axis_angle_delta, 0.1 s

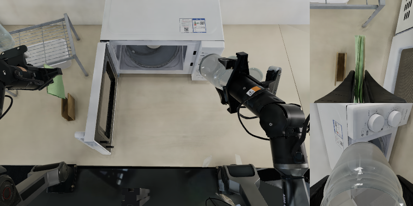R 257 -226 334, 77 30 -56, -59 -2 -81, 75. L 283 312 253, 42 -7 -90, 22 -96 17, 8. Camera -47 -48 866, 38 2 -93, 1 -100 -2

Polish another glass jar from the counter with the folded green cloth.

right position: -0.2 1.9 2.5; rotation: 0.46 -0.87 0.15 8.6; gripper: 3.4
left position: 0.1 -1.5 4.3; rotation: -0.58 -0.80 0.16 8.8; gripper: 0.0
